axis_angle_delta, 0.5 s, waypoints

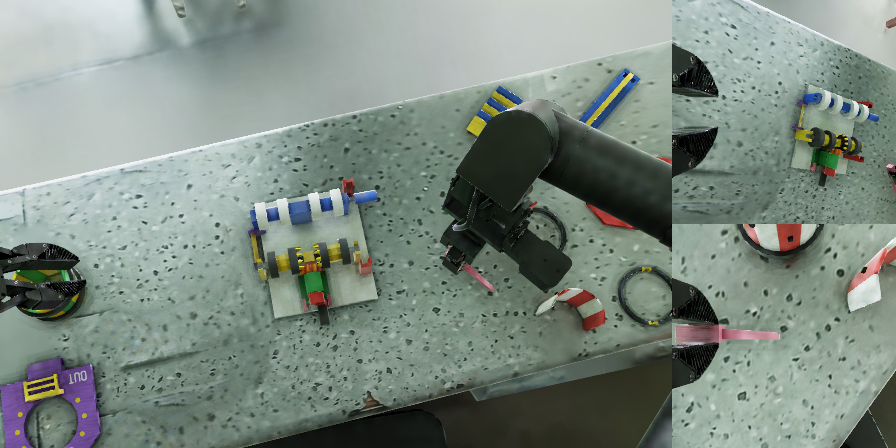R 370 -251 62, -5 -3 -100, -63 78 1, 15. L 401 301 212, 14 -56 -82, -97 -25 0, 26. Camera 148 -13 1018, 31 -5 -95, -17 -99 0

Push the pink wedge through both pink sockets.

right position: 0.1 0.2 0.6; rotation: -0.09 -0.14 -0.99 3.6; gripper: 0.0
left position: 0.0 0.0 0.0; gripper: 2.7
